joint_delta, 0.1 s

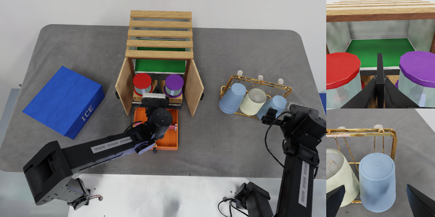R joints -32 56 37 -14 -16 -8, 300 -432 162, 80 -19 -57, -24 -97 -2, 77. L joints -55 96 55 24 -53 -12, 366 23 200, 98 -1 -20, -2 -100 -2, 8. Camera 1 1 855, 40 0 -92, 2 -100 1

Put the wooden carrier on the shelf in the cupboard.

R500500500500500500499 L499491502509499501492
